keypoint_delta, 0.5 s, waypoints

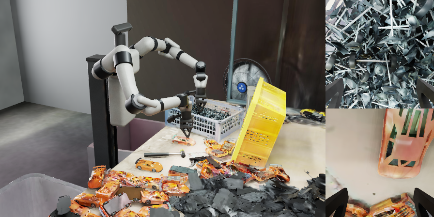R 144 787 1754, 14 99 -2, 21 -1 98, 71. L 229 722 1991, 0 100 2, 2 -2 100, 80. Camera 864, 0 34 94, 100 0 0

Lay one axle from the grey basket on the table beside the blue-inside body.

R537502330543496513474500505 L500499497502502501500499492
